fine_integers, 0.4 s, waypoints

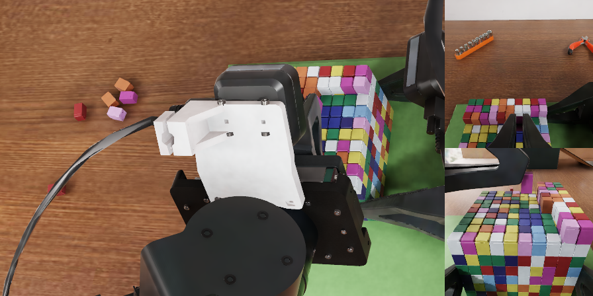R 326 10 28, -2 99 -14, 100 2 0, 81. L 318 41 97, 95 1 -31, 1 -100 0, 6. Camera 25 -203 698, 37 41 -83, 18 -91 -37
32625,996,2798,-12910,-13194,-11235,8055,31845,4080,9664,-25330,-99,-18443,619

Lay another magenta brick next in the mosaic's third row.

32666,992,2853,-12901,-13099,-11124,7836,32365,4115,8938,-25305,-192,-18362,330
